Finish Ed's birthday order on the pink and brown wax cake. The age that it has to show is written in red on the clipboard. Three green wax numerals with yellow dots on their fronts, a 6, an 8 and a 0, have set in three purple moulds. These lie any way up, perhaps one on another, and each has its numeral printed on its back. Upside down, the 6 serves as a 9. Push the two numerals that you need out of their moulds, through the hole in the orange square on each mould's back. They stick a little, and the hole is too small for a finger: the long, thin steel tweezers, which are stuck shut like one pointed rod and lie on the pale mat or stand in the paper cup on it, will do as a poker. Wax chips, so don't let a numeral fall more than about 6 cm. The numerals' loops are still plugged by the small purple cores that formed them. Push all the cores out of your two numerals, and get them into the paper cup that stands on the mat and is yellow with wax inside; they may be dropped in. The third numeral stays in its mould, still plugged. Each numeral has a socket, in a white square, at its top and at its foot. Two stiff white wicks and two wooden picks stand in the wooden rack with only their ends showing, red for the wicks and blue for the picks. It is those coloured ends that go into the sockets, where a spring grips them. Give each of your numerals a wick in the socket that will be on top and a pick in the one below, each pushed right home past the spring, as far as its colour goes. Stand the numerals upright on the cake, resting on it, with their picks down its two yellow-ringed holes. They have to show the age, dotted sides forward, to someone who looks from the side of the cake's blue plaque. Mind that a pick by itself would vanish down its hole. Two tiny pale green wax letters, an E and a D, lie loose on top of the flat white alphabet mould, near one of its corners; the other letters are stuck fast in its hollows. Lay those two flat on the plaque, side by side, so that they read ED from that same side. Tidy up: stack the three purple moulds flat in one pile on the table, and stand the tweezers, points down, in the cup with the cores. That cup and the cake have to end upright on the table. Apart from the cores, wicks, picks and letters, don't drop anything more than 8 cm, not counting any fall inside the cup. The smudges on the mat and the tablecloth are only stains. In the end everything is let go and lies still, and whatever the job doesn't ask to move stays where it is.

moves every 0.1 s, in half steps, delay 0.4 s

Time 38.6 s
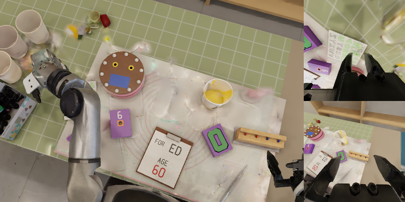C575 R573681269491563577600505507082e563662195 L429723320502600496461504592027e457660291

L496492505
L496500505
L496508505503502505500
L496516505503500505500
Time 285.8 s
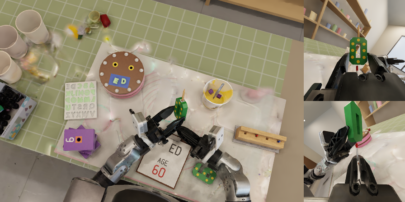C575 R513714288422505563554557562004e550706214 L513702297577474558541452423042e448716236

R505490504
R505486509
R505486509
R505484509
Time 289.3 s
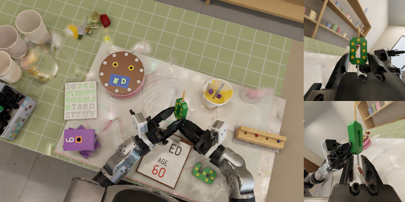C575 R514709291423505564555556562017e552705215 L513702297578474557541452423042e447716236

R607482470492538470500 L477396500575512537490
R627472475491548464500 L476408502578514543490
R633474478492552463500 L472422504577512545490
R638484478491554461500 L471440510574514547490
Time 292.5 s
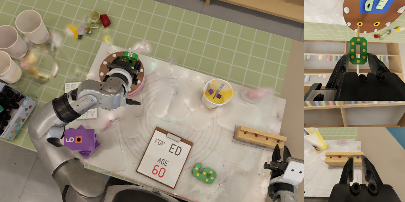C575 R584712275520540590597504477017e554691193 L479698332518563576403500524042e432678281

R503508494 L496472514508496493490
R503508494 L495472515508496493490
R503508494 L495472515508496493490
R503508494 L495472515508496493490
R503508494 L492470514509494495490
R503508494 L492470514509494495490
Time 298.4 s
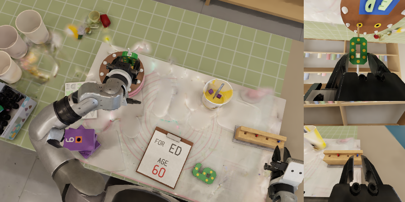C575 R585713274520541589597503476017e554691193 L479700334518560578402501522042e431681280

L499492503
L499492503
L499492503
L499492503
L500494500
L500496500
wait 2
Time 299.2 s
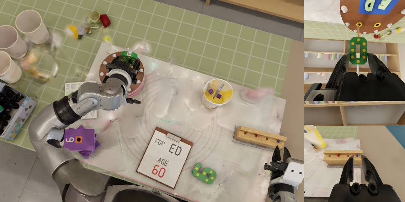C575 R585713274520541589597503476017e554691193 L478700334518560578402501521042e431680280

hold
L500502500
L500504500
L500510500
L500512500
L502516499
L503514498
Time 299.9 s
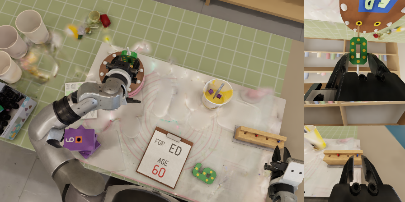C575 R585713274520541589597503476017e554691193 L478699334518559579402501521042e431681280

L503516498
L502516499
L502518499
L503516498
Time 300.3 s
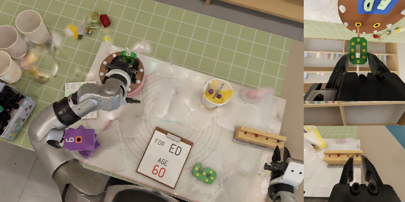C575 R585713274520541589597503476017e554691193 L478701334517559579402501520042e431681280

L501518497
L501518497
L502518499
L503514498
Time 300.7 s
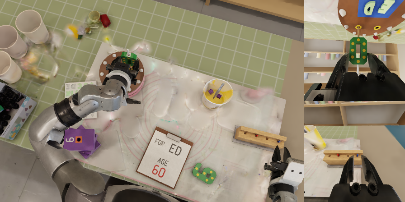C575 R585713274520541589597503476017e554691193 L478703334518559579402501521042e431682279

L503516498
L502518499
L502518499
L502516499
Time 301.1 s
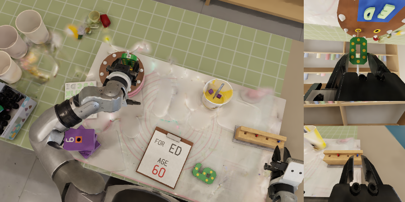C575 R585713274520541589597503476017e554691193 L478705334518559579402501521042e430684279

L501516497
L501518497
L499518498
L502516499
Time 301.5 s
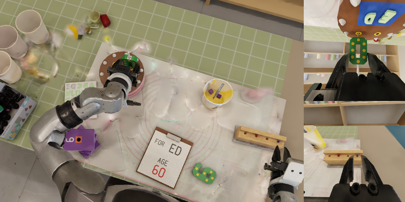C575 R585713274520541589597503476017e554691193 L478707334518559579402501521042e430685278

L502512499
L502510499
L502508499
L502506499
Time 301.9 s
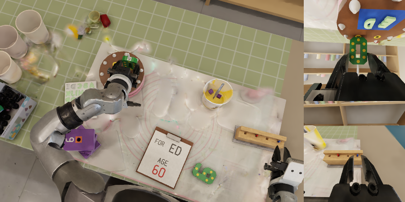C575 R585713274520541589597503476017e554691193 L478709334518559579402501521042e430685278

L501506497
L501506497
L501504497
L501504497
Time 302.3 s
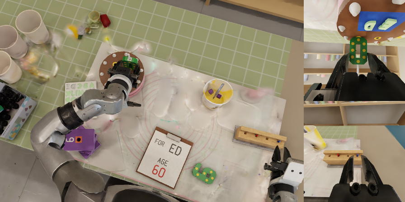C575 R585713274520541589597503476017e554691193 L478710334518559579402501521042e430686278

L502504499
L502504499
L501504497
L501504497
L501504497
L502504499
L502504499
L501504497
L501504497
L502504499
L502504499
L502504499
L502504499
L502504499
L501504497
L501504497
L499504498500502500521
L502504499500502500521
L499502498500502500519
L500500500
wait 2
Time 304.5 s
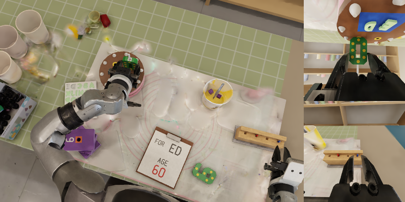C575 R585713274520541589597503476017e554691193 L478710334518559579402502522058e430686278

hold
hold
hold
L502500499
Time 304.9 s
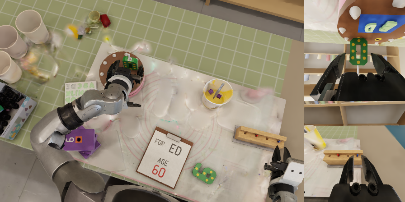C575 R585713274520541589597503476017e554691193 L478710334519559579402502522061e430686277

hold
L500494488
L500486479
L498468457497498499500
L497454439494498497500
L513440427481490490500
L533432425468482484500
L541442435462482483500
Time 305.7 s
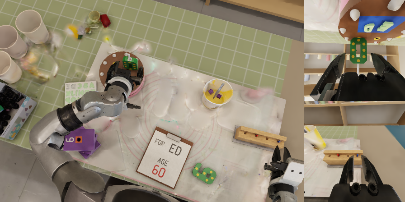C575 R585713274520541589597503476017e554691193 L478708332517558579402500521061e430685278

L529466442461482488500
L518488448460480491500
L524498447457480490500
L529502439451476487500
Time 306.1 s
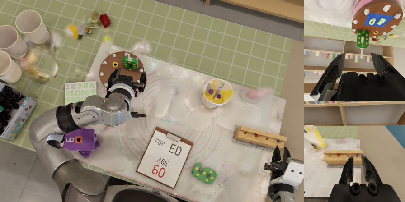C575 R585713274520541589597503476017e554691193 L483693321517564575401511514061e432678281

L535500433447474484500
L550506415435464480500
L561510402426458476500
L566524395419452475500
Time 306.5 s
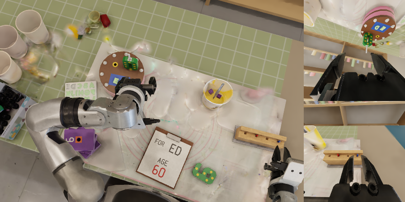C575 R585713274520541589597503476017e554691193 L490686311516577562402521499061e439661285

L564534396418448474500
L572542396423450471500e580516518
L574552400427448470500e579542517
L569572407432452475500
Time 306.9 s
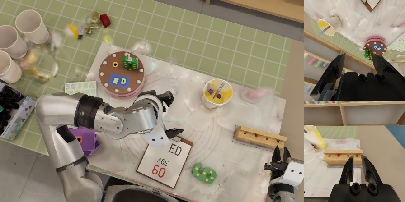C575 R585713274520541589597503476017e554691193 L500686296518592535408528474061e449653287

L565582414435454475500
L551572436451462480500
L539556456467470482500
L536562463473476486500
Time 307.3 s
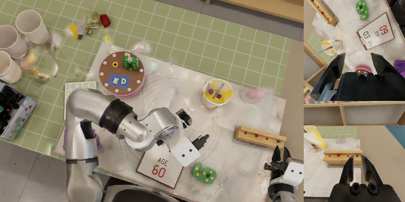C575 R585713274520541589597503476017e554691193 L515698274531595494426520436061e464663290

L536578451468478489500
L535576452471482489500
L531564461478484490500
L523542475486492492500
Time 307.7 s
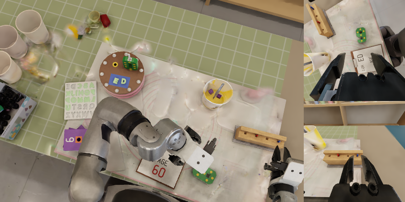C575 R585713274520541589597503476017e554691193 L523711265543588479441510420061e471682287

L517524486492494493500e495518491
L509510492e497500502
L501506486
L500500488
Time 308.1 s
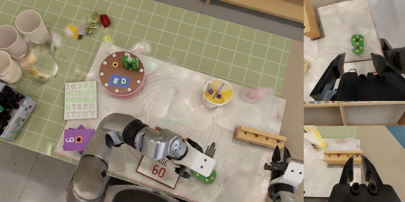C575 R585713274520541589597503476017e554691193 L527721259549582471449500414061e471693283

L499500491
L499500491
L499500491
L499500491
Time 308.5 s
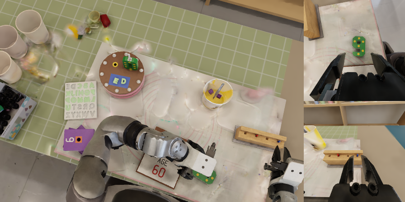C575 R585713274520541589597503476017e554691193 L528723260551581472451501413061e470695283

L499500491
L499500491
L499500491
L500500493
L501498495
L501498497
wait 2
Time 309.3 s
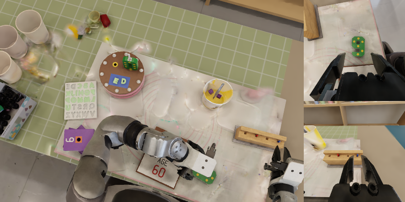C575 R585713274520541589597503476017e554691193 L528723259551581471450500413061e470695283

hold
L502522496500502500500
L507542496
L510548494
L511540498
L508528498
